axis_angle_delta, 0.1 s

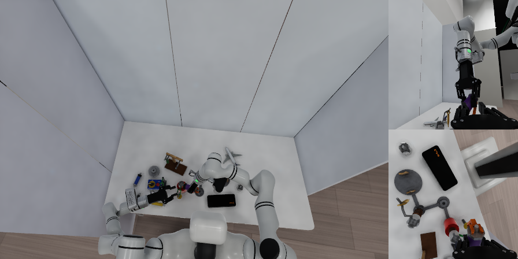R 274 52 218, -8 29 -95, -88 43 20, 28. L 254 136 230, 30 -95 10, -95 -31 0, 30. Camera 27 21 1349, 46 1 -89, 1 -100 -1

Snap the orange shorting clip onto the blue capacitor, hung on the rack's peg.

right position: 0.3 0.1 0.6; rotation: -0.49 0.50 -0.72 1.7; gripper: 0.0
left position: 0.0 0.0 0.0; gripper: 2.9
